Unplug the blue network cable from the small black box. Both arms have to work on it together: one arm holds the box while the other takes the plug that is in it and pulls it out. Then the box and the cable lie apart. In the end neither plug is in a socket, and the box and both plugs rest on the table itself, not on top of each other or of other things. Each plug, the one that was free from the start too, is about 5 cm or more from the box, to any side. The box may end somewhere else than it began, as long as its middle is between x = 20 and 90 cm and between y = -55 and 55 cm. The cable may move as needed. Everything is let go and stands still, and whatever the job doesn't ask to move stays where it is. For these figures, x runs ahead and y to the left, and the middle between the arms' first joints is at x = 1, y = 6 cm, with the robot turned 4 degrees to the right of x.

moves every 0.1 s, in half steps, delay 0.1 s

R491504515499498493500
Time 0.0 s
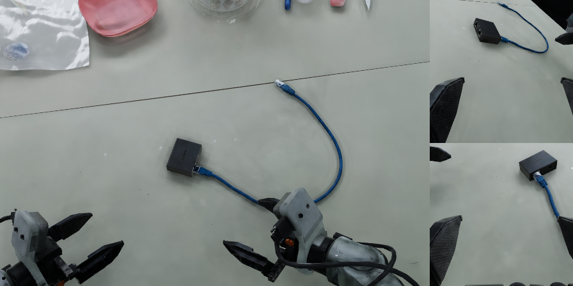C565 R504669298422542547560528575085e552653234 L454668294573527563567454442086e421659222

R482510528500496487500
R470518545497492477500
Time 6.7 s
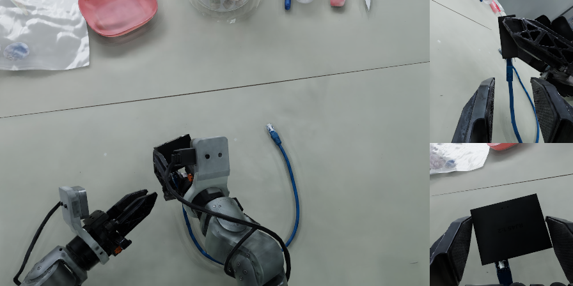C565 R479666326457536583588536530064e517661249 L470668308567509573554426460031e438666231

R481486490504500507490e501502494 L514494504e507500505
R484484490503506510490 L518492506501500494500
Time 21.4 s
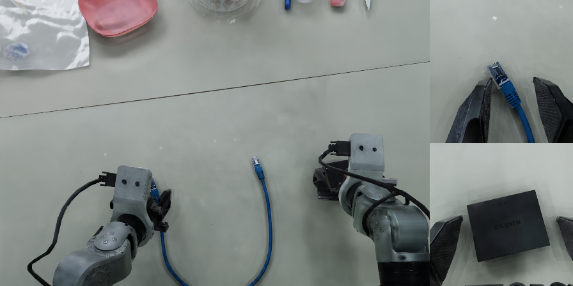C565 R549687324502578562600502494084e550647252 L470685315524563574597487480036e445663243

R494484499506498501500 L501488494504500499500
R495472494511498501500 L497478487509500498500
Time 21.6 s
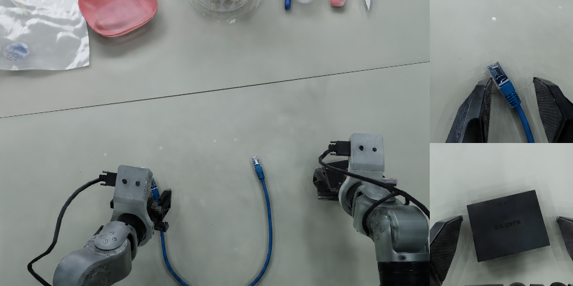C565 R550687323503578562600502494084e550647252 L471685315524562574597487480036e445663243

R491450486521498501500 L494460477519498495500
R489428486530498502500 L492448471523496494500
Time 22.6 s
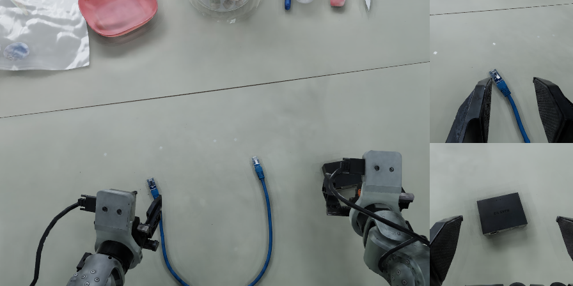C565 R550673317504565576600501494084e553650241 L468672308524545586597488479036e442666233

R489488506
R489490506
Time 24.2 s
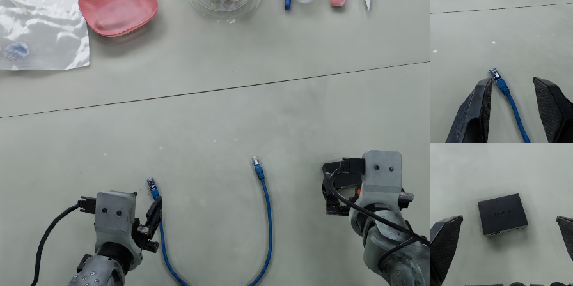C565 R550673317504564576600501494084e553650241 L468672308524545586597487479036e442667232

R493492504
R493492504
done
